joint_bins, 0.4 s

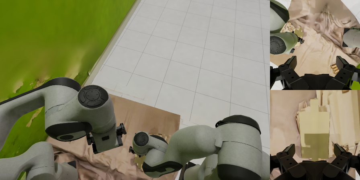R joints 2 -1 0 -161 -3 158 34, 136 -60 80, 1 -3 -100, -15 -99 3, 85. L joints 0 -39 1 -126 -1 86 45, 99 89 506, -4 1 -100, -32 95 2, 85. Camera -91 -14 1173, 54 0 -84, 1 -100 1

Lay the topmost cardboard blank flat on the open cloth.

126 140 126 130 126 139 126 255 128 129 128 129 128 128 128 255
